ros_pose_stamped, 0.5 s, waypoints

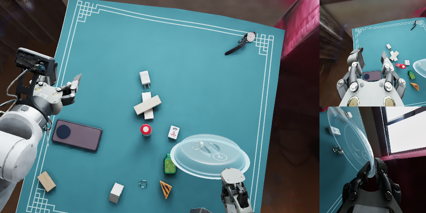R 288 -194 187, 92 37 -14, 24 -25 94, 9. L 452 244 291, 80 -12 -58, -14 -99 0, 48. Camera 305 -8 948, 16 3 -99, 17 -99 0
right_pose: {position: {x: 0.2877, y: -0.1943, z: 0.1868}, orientation: {x: 0.518, y: 0.548, z: 0.596, w: 0.276}}
right_gripper: {position: 0.0093}
left_pose: {position: {x: 0.4516, y: 0.2442, z: 0.2914}, orientation: {x: 0.888, y: -0.064, z: 0.455, w: 0.032}}
left_gripper: {position: 0.0476}

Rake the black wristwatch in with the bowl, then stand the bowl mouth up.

right_pose: {position: {x: 0.3470, y: -0.1972, z: 0.2291}, orientation: {x: 0.528, y: 0.547, z: 0.581, w: 0.291}}
right_gripper: {position: 0.0000}
left_pose: {position: {x: 0.4516, y: 0.2442, z: 0.2914}, orientation: {x: 0.888, y: -0.064, z: 0.455, w: 0.033}}
